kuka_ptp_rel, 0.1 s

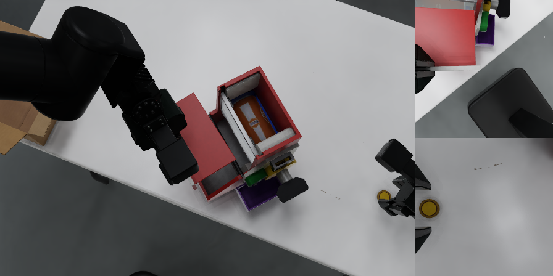R joints -65 -32 94 -60 -27 30 42, 512 -220 53, 5 21 -98, 97 -24 0, 48. L joints 50 134 22 -114 32 -1 -39, 368 205 261, -11 -26 -96, -83 56 -5, 6. Camera 217 66 1075, 23 11 -97, 42 -91 0

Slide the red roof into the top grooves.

R: GRIP(47.4)
L: PTP_REL {A1 0.81, A2 0.88, A3 0.60, A4 1.10, A5 0.51, A6 -0.19, A7 -0.62}
L: GRIP(0.0)
